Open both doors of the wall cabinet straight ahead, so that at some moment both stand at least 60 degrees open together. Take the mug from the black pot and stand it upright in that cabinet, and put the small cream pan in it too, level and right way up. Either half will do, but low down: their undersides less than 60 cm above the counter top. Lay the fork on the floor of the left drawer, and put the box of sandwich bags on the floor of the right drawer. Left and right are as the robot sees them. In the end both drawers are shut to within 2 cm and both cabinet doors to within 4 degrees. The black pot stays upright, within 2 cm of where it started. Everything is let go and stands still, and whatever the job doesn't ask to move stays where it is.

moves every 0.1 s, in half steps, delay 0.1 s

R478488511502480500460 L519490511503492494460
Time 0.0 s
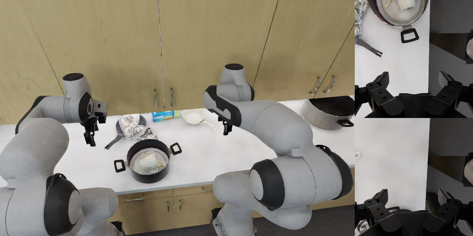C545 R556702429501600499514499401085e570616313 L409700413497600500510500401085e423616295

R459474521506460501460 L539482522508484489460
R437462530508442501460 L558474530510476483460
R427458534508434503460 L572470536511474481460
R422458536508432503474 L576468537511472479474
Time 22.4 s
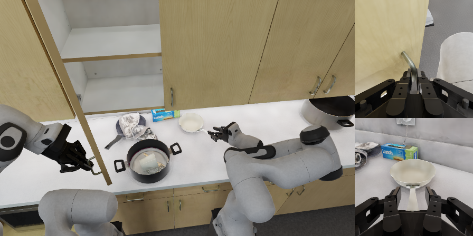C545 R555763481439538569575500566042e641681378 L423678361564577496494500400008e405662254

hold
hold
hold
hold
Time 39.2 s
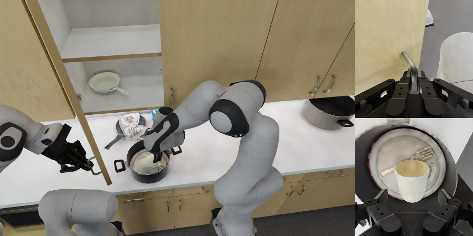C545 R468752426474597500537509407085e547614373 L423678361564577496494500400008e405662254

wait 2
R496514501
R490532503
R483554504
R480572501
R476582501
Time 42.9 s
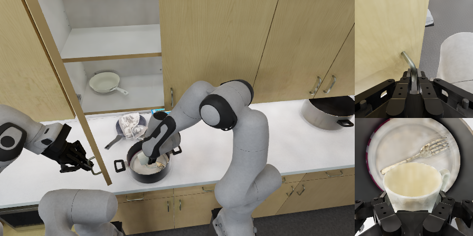C545 R461759429474596501538511408072e542620383 L423678361564577496494500400008e405662254

R512486484
R510492485
R506490487
R503488490
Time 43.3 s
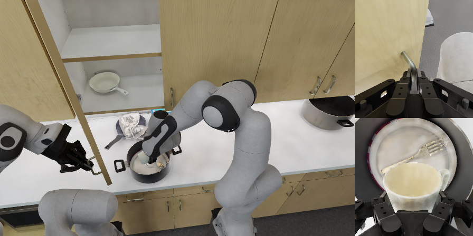C545 R462757428474597501537511408072e543618380 L423678361564577496494500400008e405662254

R503488494
R504490499
R504494501
hold
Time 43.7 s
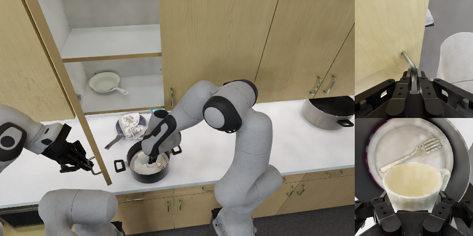C545 R462756427474596500536510407072e543617379 L423678361564577496494500400008e405662254

hold
hold
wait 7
R500452518513490492490
R501400536527478481490
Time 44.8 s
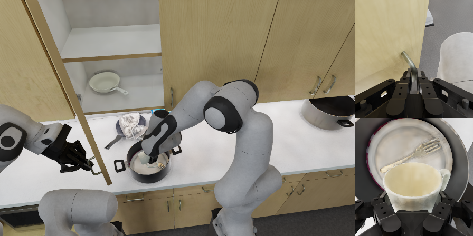C545 R463756427474597500537510408072e544616377 L423678361564577496494500400008e405662254

R505350553540470473490
R505316563549468468490
R507304566553470465490
R511308568554470463490
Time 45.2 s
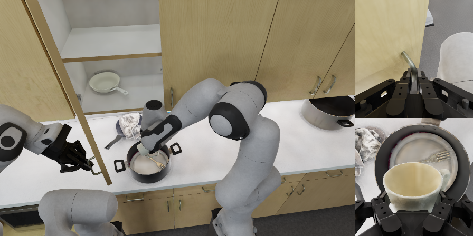C545 R462738433484598512553519418072e547613368 L423678361564577496494500400008e405662254

R508324574552470463490
R505336581552470463490
R500350589552472461490
R494356590552472459490
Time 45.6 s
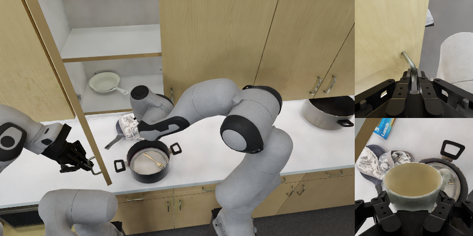C545 R464712443498594535570526434072e552609356 L423678361564577496494500400008e405662254

R491366592552472459490
R488372591550470458490
R489390595550470458490
R491404598550470458490
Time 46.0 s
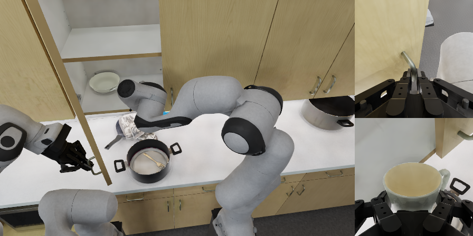C545 R463692455509581558584525452072e552609354 L423678361564577496494500400008e405662254

R490434600550470458490
R490456602550470458490
R490482604548470458490
R490496604550470458490
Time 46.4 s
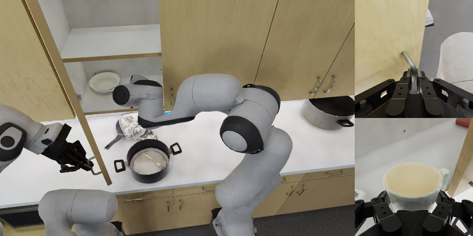C545 R464682467514562577595514471072e551610357 L423678361564577496494500400008e405662254

R490512602541474467490
R489524597534480476490
R489530581522488487490
R487530569515492496490
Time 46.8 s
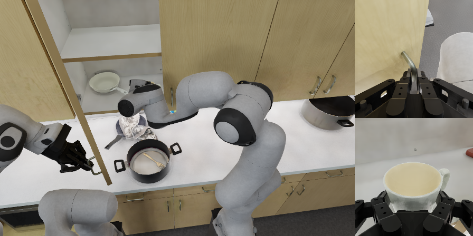C545 R465684479514545588599500485072e549611364 L423678361564577496494500400008e405662254

R485526548512496500490
R483522534510496501490
R483510524510496503490
R483504520510496503490
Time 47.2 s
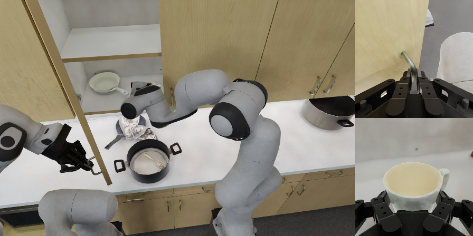C545 R465689484513543589599498486072e547613369 L423678361564577496494500400008e405662254

R485504518508496503490
R486504516508496503490
R486504516508496503490
R486504516508496503490
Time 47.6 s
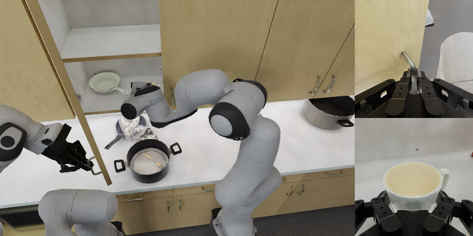C545 R465689484513542590599499486072e547613370 L423678361564577496494500400008e405662254

R486504514506496501490
R488502513
R491502507
R494502503
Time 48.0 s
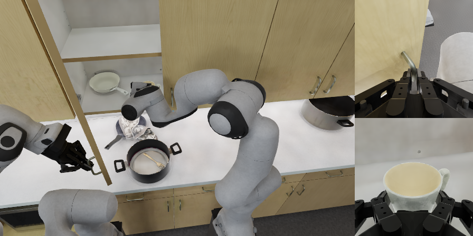C545 R464689486512539591599500487072e546614371 L423678361564577496494500400008e405662254

hold
hold
R501502496
R501502496
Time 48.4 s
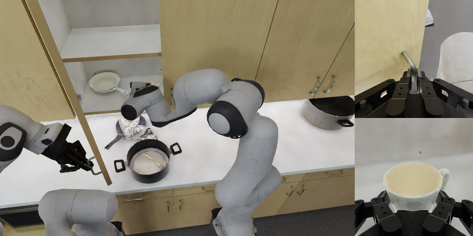C545 R463689487511539591599500488072e546614372 L423678361564577496494500400008e405662254

R501502496
R501502496
R501502496
R501502496
R501502496
R501502496
R503502496500500500514
R503502496500500500513
R503502496500500500513
R502502498500500500508
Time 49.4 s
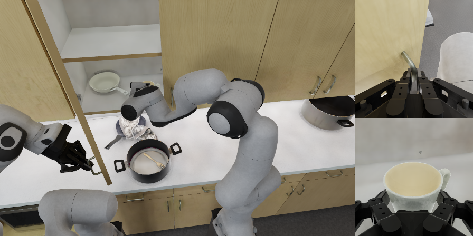C545 R463689486511539591599500488081e546614372 L423678361564577496494500400008e405662254

R504498501
R506496503
R506496503
R506496503
R506496503
R504496503
R504496503
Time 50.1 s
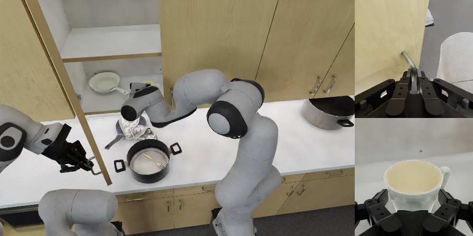C545 R463690486511539591599500488084e546614371 L423678361564577496494500400008e405662254

R500490484
R496482467
R494472443
R493464418
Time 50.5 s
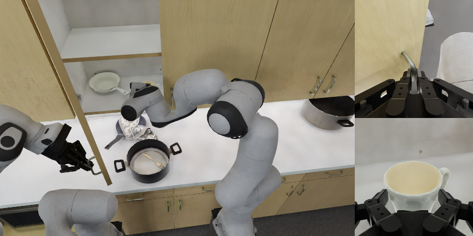C545 R463689485511539591599500488084e546613370 L423678361564577496494500400008e405662254

R506476386497504495460
R523488362491508489460
R551526348487510478460
R576556345482512469466
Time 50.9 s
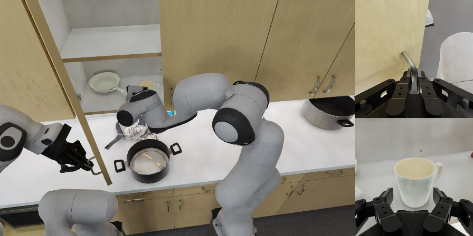C545 R462686472511540591599499488061e548611363 L423678361564577496494500400008e405662254

R592578347481512463480
R599588350479512461493
R599592354479512461500
R596592356479512461500
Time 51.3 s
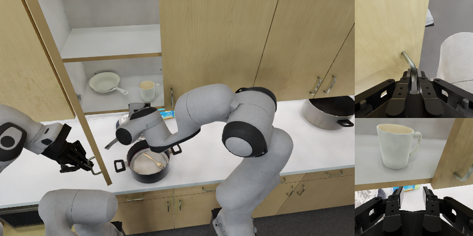C545 R472698452522545587597483484034e551609353 L423678361564577496494500400008e405662254

R594594361479510459500
R591598365480510457500
R588604373480508457500
R586610376480508455500
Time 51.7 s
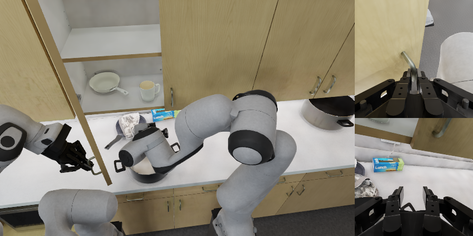C545 R485713433535547581591464481034e551609348 L423678361564577496494500400008e405662254

R583622382480508455500
R578634386480508453500
R576646389480510455500
R573654391480510455500
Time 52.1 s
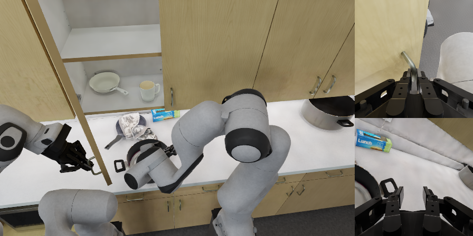C545 R498728418545543578582445483034e545611353 L423678361564577496494500400008e405662254

R573660395482512453500
R570662399482510451500
R567664408483510449500
R561668420483510447500
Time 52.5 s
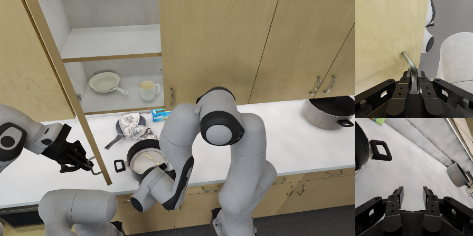C545 R510749404555537574568428485034e529620369 L423678361564577496494500400008e405662254

R559674437485512445500
R555678451486512444500
R552684473486512442500
R548686488486512442500
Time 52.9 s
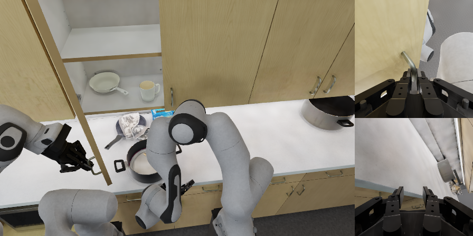C545 R520772395567529569548413489034e509643383 L423678361564577496494500400008e405662254

R543686512484514439500
R536682531482516439500
R530680545480518439500
R527678552480520439500
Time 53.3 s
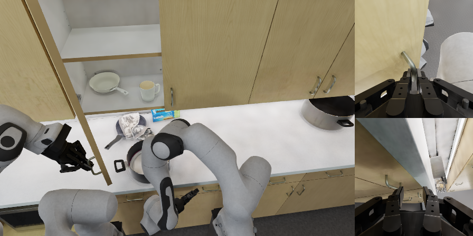C545 R529797397577515562524403494034e497674388 L423678361564577496494500400008e405662254

R513628534486514454500
R502582514492510469500
R493538495495504481500
R484508488495502489500
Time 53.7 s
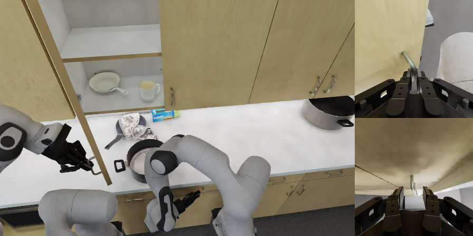C545 R533816404583503556504400498034e496698389 L423678361564577496494500400008e405662254

R481496489495500491500
R486492488495500491500
R492494487495502493500
R498496486497504495500
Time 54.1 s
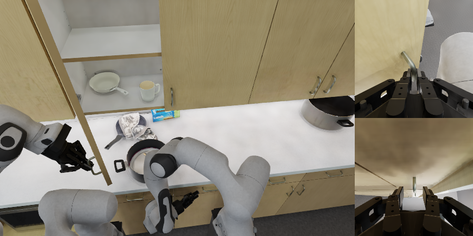C545 R531816404582501557502400499034e495700388 L423678361564577496494500400008e405662254

R504500488
R505500493
R506502497
R504502499
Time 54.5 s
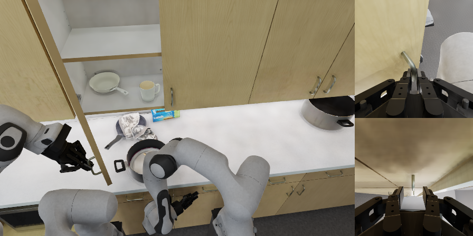C545 R530816402583500556500400500034e495700387 L423678361564577496494500400008e405662254

R504502501
R504504501
R504504501
R504504501
R504502501
R504502501
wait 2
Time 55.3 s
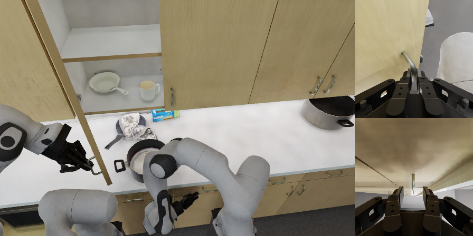C545 R531816402583500556500400501034e495700387 L423678361564577496494500400008e405662254

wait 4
R513500512
R527500522
R546500535
R559502542
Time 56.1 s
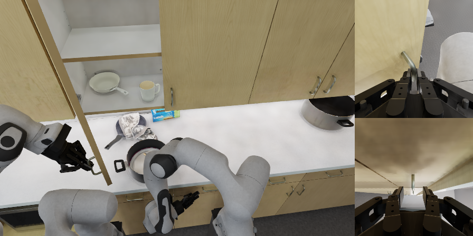C545 R532816403584499555499400500034e495701388 L423678361564577496494500400008e405662254

R559502540
R551500537497496504500
R534500531497492506500
R521498523497490506500
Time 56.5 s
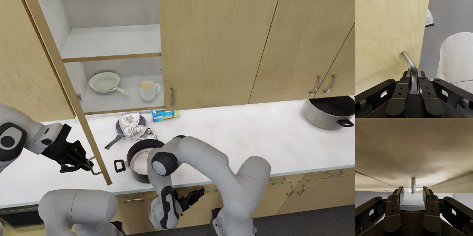C545 R541816408585497552497400499034e497701391 L423678361564577496494500400008e405662254

R510498517497490506500e496478497
R502498514497490506500e493478495
R498496514499490506500
R496494514499490506500
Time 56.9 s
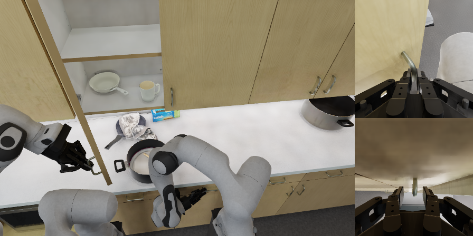C545 R543817409586498552498400500034e498701392 L423678361564577496494500400008e405662254

R494494513499490506500
R494494513499490506500
R494492513499490504466
R497490510499492504466
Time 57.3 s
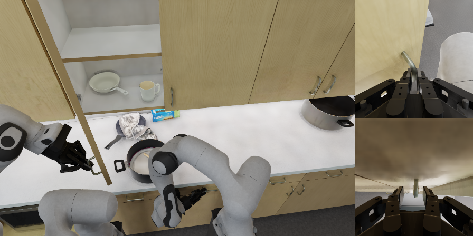C545 R543817410585499553499400500033e497700392 L423678361564577496494500400008e405662254

R497492506500494502469
R500496502500498502483
R500500502500500500492
R500500502500500500492
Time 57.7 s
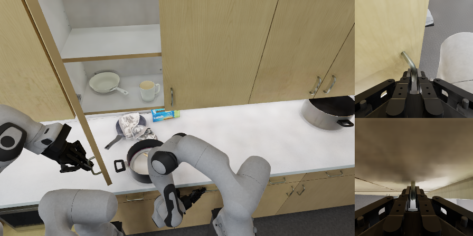C545 R543816410583500556500400500008e497698391 L423678361564577496494500400008e405662254

R500500502500500500492
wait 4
R501500490
R503500478
R507500452
R510500425
R513500389
R517500359
R519500347e470526439
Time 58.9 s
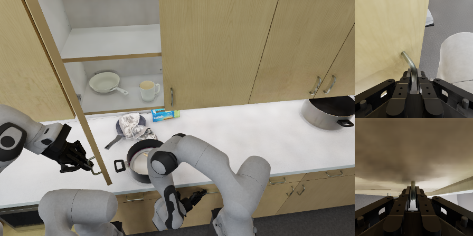C545 R543816405582502557501400501008e496698390 L423678361564577496494500400008e405662254

R519500343503506496492e469528431
R518500357503506496492
R517500373503506496492
R514500395503508496492
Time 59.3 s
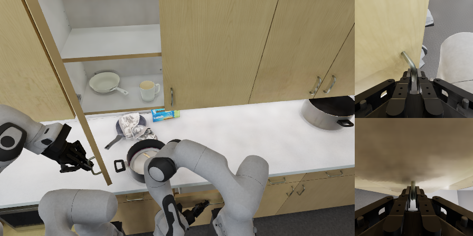C545 R545816388581502558502400501008e493700383 L423678361564577496494500400008e405662254

R512500413503510496492
R509500433503510496492e487512462
R508500445503510496492e489510464
R506500454503510496492
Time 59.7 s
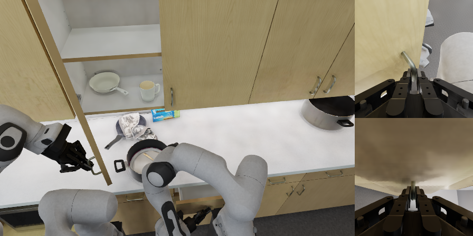C545 R546816380581502559501400501008e491701379 L423678361564577496494500400008e405662254

R505500460503510496492
R505500464503510496492
R505500466503510496492
R505500466503510496492
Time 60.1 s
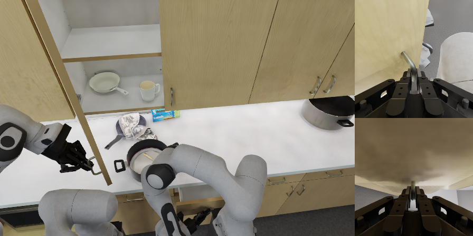C545 R546816379581502559501400501008e490701377 L423678361564577496494500400008e405662254

R504500468503510496492
R504500474503508496492
R502500482502506498492
R501500492
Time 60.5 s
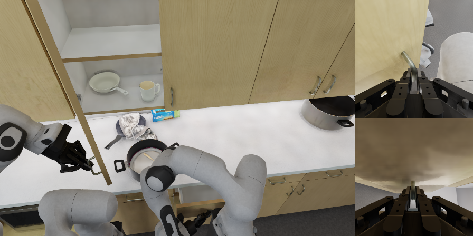C545 R547816375582501557501400500008e490702375 L423678361564577496494500400008e405662254

hold
R499500504
R499500504
R499500504
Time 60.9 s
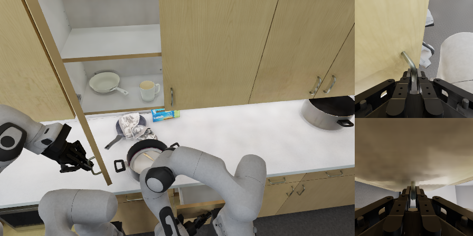C545 R547816374583500556500400500008e489702375 L423678361564577496494500400008e405662254

R499500504
R499500504
R499500504
R499500504
R499500504
R499500504
R499500504
R499500504
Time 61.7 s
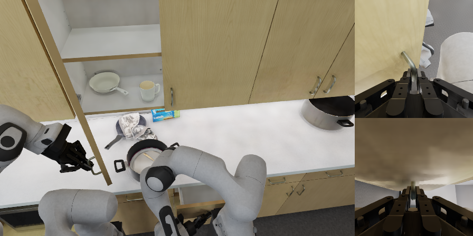C545 R547816374584500555500400500008e490702375 L423678361564577496494500400008e405662254

R499500504
R499500504
R499500504500498500522
R499500504500498500522
R499500504500498500522
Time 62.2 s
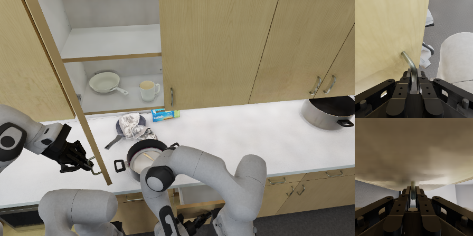C545 R547816374584500555500400499013e490702375 L423678361564577496494500400008e405662254

R502504500498498500512
R502506498
R504504499
R504504499
R502504498
R502504498
